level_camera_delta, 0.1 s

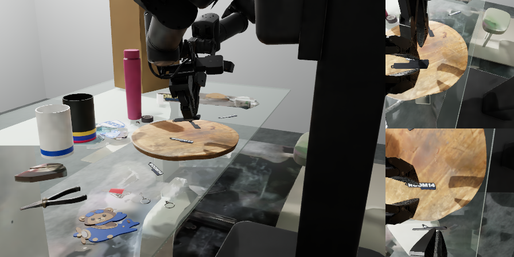R -14 384 1207, -16 92 -37, -35 -40 -84, 29. L -3 345 1120, 21 84 50, -4 52 -85, 20. Camera 481, 0 33 94, 100 -1 0

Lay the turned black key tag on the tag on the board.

R518471531471501511499 L510477518526507494494
